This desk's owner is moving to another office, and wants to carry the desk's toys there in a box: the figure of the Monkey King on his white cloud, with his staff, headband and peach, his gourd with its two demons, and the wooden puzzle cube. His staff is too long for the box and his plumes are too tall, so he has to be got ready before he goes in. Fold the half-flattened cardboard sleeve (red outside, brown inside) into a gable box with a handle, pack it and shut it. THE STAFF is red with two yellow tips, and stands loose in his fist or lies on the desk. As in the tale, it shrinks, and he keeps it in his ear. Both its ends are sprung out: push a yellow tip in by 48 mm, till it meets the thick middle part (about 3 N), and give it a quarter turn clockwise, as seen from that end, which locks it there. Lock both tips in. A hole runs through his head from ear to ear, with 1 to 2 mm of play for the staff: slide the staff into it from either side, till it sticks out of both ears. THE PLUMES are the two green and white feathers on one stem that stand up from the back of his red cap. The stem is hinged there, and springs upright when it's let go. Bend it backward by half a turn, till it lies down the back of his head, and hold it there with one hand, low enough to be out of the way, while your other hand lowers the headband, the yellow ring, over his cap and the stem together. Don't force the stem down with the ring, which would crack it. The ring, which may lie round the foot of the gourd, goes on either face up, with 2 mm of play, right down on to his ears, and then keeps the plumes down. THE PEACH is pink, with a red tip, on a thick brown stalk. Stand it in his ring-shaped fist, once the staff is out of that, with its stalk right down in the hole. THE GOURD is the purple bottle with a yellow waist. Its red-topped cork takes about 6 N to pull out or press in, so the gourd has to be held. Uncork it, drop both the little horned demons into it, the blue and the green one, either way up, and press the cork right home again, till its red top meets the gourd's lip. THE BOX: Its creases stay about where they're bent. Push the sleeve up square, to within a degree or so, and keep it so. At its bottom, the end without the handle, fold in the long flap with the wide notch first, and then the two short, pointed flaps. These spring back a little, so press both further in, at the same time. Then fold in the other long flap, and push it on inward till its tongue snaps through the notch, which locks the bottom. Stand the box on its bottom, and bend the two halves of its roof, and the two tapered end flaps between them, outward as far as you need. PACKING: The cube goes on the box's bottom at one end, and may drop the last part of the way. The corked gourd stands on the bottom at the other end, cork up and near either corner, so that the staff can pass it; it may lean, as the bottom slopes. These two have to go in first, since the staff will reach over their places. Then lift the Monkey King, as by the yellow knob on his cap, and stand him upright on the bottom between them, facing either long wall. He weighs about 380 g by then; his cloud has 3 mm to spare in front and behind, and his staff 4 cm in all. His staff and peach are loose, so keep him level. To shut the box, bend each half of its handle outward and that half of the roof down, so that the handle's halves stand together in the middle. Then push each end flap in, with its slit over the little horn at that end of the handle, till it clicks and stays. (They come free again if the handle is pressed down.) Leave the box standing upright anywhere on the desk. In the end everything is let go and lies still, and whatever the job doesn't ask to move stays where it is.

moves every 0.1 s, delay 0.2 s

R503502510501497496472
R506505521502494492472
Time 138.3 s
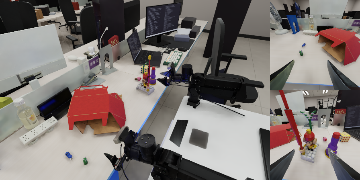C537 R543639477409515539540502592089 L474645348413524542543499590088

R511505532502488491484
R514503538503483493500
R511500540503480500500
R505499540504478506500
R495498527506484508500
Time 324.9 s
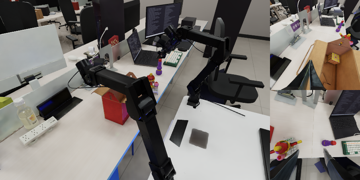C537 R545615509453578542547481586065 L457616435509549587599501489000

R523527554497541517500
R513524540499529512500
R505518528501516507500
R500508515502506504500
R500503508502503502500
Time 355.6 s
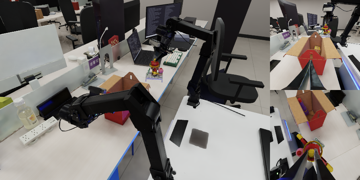C537 R533605473450579463439499579018 L467620395536516592593501464000

R482452466497508504490
R476459463496508503490
R471464463496509502490
R465470464497509502490
R461474464497510503490
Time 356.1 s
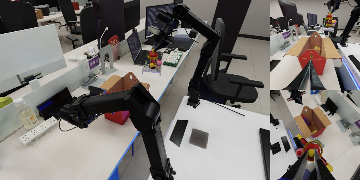C537 R527585457445577468447497585018 L467620395536516592593501464000

R457482465497510503490
R454485465498510504490
R450493468498510507490
R450499469497510509490
R449505475497510507490
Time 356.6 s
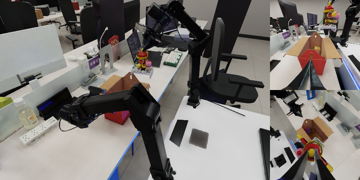C537 R509579440443578473457499590018 L467620395536516592593501464000

R446508477498509506490
R452513485499507503490
R460514489500505502490
R472506495499503504490
R481501497499502504490
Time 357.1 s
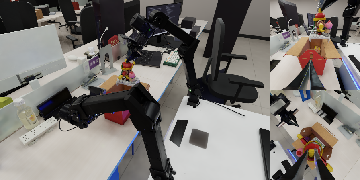C537 R489589429442579480467500594018 L467620395536516592593501464000

R488492498499501506490
R491489498499501506490
R493488499499501506490
R494488499499501506490
R495489499499500506490
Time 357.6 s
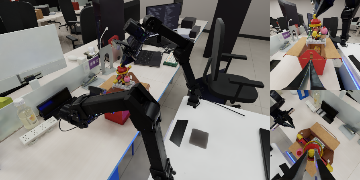C537 R484594428443580481468500595018 L467620395536516592593501464000

R495489499499500506490
R496488499499500506490
R497489499499500504490
R499494500
R500501500
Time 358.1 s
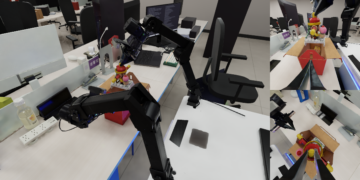C537 R483591428440578481469499595018 L467620395536516592593501464000

R500506500
hold
hold
R499498500
hold
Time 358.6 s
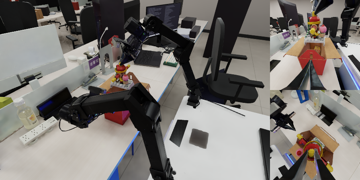C537 R483591428440578481469499595018 L467620395536516592593501464000

hold
hold
hold
hold
hold
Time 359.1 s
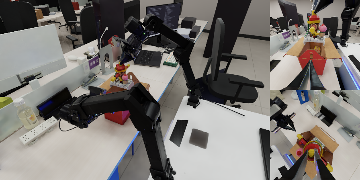C537 R482591428439577481469499595018 L467620395536516592593501464000

hold
R500501500
R500502500500501501490
R500505500
R499504500500501503490
R499502500500501504490
R499505500500501503490
R499512499
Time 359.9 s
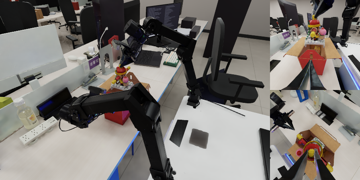C537 R483594428440578481469500595018 L467620395536516592593501464000

R499513499
R499519499
R499524499499500503490
R498528498
R498528498
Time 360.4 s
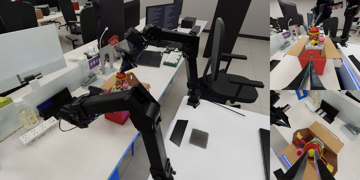C537 R483604428440578482470499595018 L467620395536516592593501464000

R497527498499500503490
R497526499499500503490
R497526499499500503490
R497526499499500503490
R497519499499500504490
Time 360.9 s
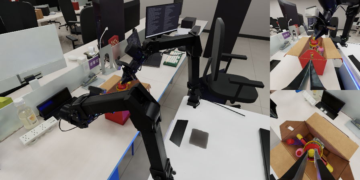C537 R483622428441578482470500595018 L467620395536516592593501464000

R497512499499500504490
R497506499499500504490
R497504499500500503490
R498505499
R498506499
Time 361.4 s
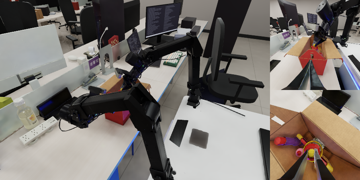C537 R483633428440578481470500595018 L467620395536516592593501464000

R498504499
R498502499
hold
hold
hold
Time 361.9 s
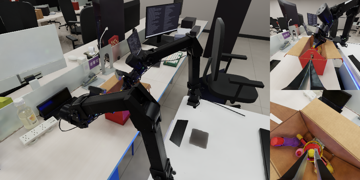C537 R482635428439576481470500595018 L467620395536516592593501464000

hold
hold
hold
hold
hold
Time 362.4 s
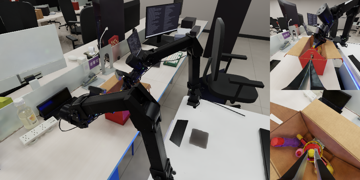C537 R482635427438576480470500595018 L467620395536516592593501464000

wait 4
R500501501500500500521 L508507496501499500500
R500501501500500500521 L516513493502497499500
R501501501500500500517 L526522485504495499500
R502501499 L531526480506493499500
R502491498 L535528483507492499500
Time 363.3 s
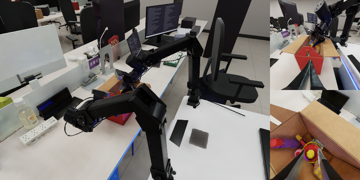C537 R481634428437575482471498596036 L473624392534515593594500466000

R501480497 L535525489508491500500
R505464497 L524511502506493501500
R511455498 L512500511504494501500
R513447502499497499500 L502496510502496501500
R512443506498495500500 L498499504501497500500
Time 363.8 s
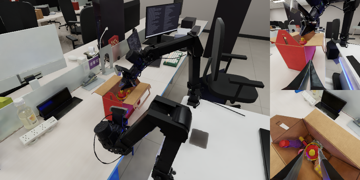C537 R482625427436575481470498595037 L489636387525506597597501475000

R509453525494486504500 L497500501
R506463542491477508500 L497501501
R500489556490473511500 L497502501
R498507556489471513500 L497502501
R494528552489472512500 L498501500
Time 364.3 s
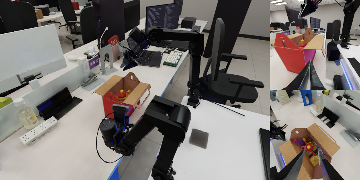C537 R484602440434567465455503589037 L490635389523504597597501477000

R493537549490473512500
R492545539490473512500
R492550533489473513500
R493551516489477512500
R495549505490482510500
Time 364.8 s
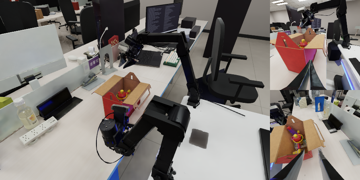C537 R480618467444548432424504565037 L489635389522505597598502478000

R496531495493488508500
R498518494494493505500
R500504495496497502500
R501498496496499501500
R501497497496500500500
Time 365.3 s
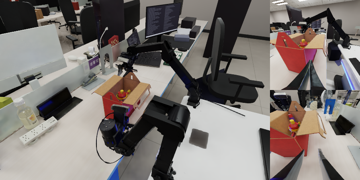C537 R477637470455537419412499548037 L489635389522505597598502478000

R501497497496500499500
R501496497496500499500
R501496497496500499500
R501497498497500499500
R501499498
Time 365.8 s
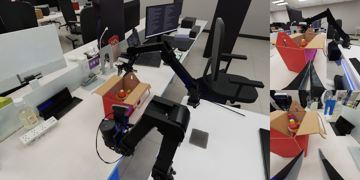C537 R477637470456536418412498547037 L489635389522505597598502478000

hold
hold
hold
hold
R499500501498504502463
R497499502496508503463
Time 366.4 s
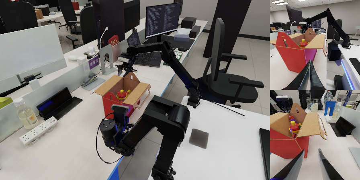C537 R477636469456535417412500547037 L489635389522505597598502478000

R493495505494514507477
R490491508491518509500
R489490508493516509500
R489489507495512507500
R493491505498507504500
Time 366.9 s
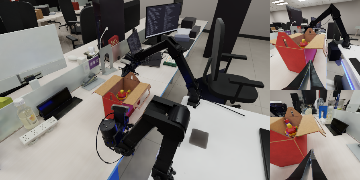C537 R477638469441524423421502561000 L489635389522505597598502478000

R495494504500504502500
R496496504502502501500
R497497503502502501500
R497498503502502501500
R497498503502502502500
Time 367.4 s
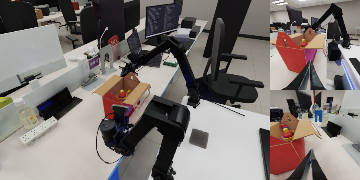C537 R476636470435519426425503566000 L489635389522505597598502478000

R498498503502502501500
R498498502
hold
hold
hold
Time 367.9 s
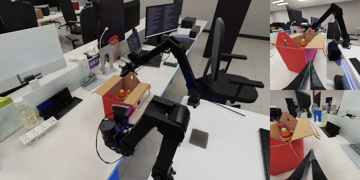C537 R475636471434519427426500567000 L489635389522505597598502478000

R498500496 L503500505
R496500491 L505500509
R492499483 L508499517
R490498479 L509499521500499499500
R489498479 L509499521
R490498482 L507499519
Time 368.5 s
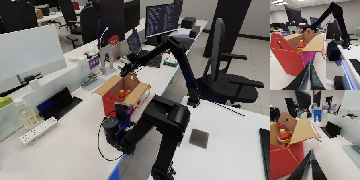C537 R473636467434520428426501567000 L492635393523505597597502477000

R494490490 L504492511
R497483497 L500484505
R499478500 L498480502
R501478500 L497483502
R507481497 L493484504499498499500
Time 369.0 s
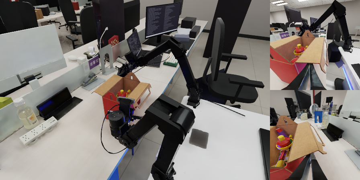C537 R470632461434520428426500568000 L495631398522504598598502478000

R512483494 L490483505500496500500
R516488492 L486483507500488500500
R518493490 L485483508500482500500
R519496489504489496500 L484486512500479499500
R518495489509480493500 L483490514500479499500
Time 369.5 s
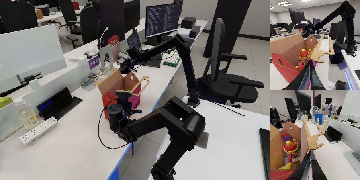C537 R474623459433520428427500568000 L491623400513505599599502487000

R521499487509477493500 L483495514499480499500
R524508488507481492500 L483497513497481499500
R521508489503488495500 L483500509494483498500
R517504490500494497500 L484503506492484498500
R512503492 L487505503492486498500
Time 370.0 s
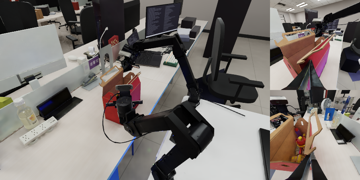C537 R481621456453534418413499549000 L486621407486508599599501514000

R510502494 L489506502492488498500
R506501495 L492504501495493499500
R503500497 L495502500498496500500
R501500497 L497500500
R501500497 L498499500
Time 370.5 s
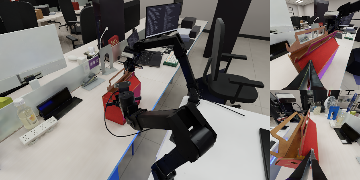C537 R485622454456535417412500547000 L482623408471518594596500529000

R501500497 L498499500
R501500498 L498500500
R501500498
hold
hold
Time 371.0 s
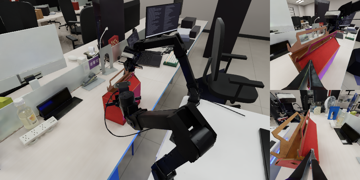C537 R485622453457535417411500546000 L482623408470518594595500530000

hold
hold
hold
hold
hold
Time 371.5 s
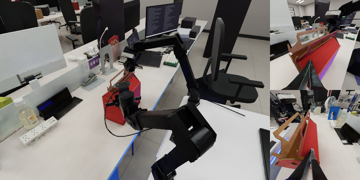C537 R485622453457535417411500546000 L481623408470518593595500531000

R498497502500500500540 L502496499
R496495503500500500540 L504494498
R499487513501500500540 L509488484498503500500
R502483523501500500540 L513484470497506500500
R504480520502500501533 L496490468491517500500
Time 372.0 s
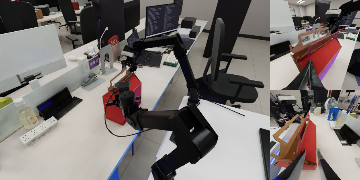C537 R485619454457534417411500546037 L482622407469518593595501532000

R503481510503499501518 L477500474486527499500
R501481502504499501505 L468509484483533497500
R501483503505499501500 L471511491484535497500
R501484504506499501500 L487509500489528498500
R501485505505499500500 L502507504493521498500
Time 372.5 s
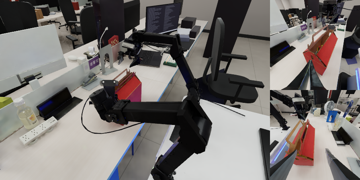C537 R485608459457536417411495545075 L470617396496534594600504503000

R501480492511500501500 L510501505497512498500
R500476479517500503500 L508498501500506498500
R498486459521502498500 L507497499501503497500
R496498448521505492500 L506497500502502497500
R493515454519507487500 L505497500502502497500
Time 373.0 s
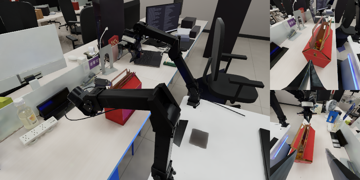C537 R486597453458547422410485541076 L467620397516544589598503481000

R492524464516508485500 L505497500502501497500
R493527480513508488500 L504498499
R494529487511506490500 L503499500
R493526491510505493500 L502498500
R493524490509505495500
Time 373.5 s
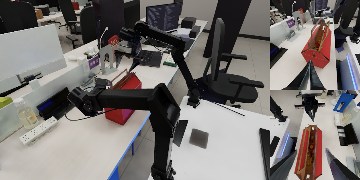C537 R486603431466571438409492541076 L468620397518542589598502480000

R493520493507504497500
R493513498506504499500
R493504502504503501500
R495501503503502501500
R495500504
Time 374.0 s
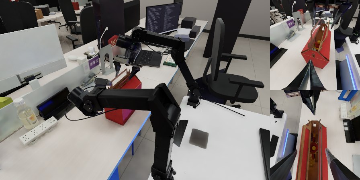C537 R485611426470579446410496544076 L468619397518542589598501480000

R496503504
R496504504
R495504504
R495502503
R497501502
